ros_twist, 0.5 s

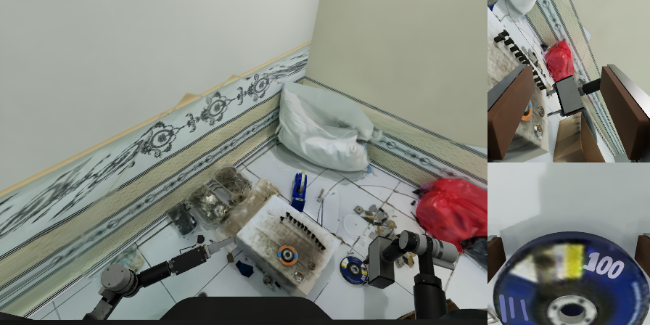R 403 -450 18, 0 0 -100, -94 34 0, 74. L 429 51 248, 43 -90 -1, -38 -19 90, 38. Base. Camera 134 -1 941, 67 1 -75, 0 -100 -1

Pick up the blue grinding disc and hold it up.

right_twist: {linear: {x: -0.006, y: 0.029, z: 0.000}, angular: {x: 0.00, y: 0.01, z: -0.35}}
right_gripper: {position: 0.074}
left_twist: {linear: {x: 0.000, y: 0.000, z: 0.000}, angular: {x: 0.00, y: 0.00, z: 0.00}}
left_gripper: {position: 0.039}
cmd_vel: {linear: {x: 0.000, y: 0.000}, angular: {z: 0.000}}
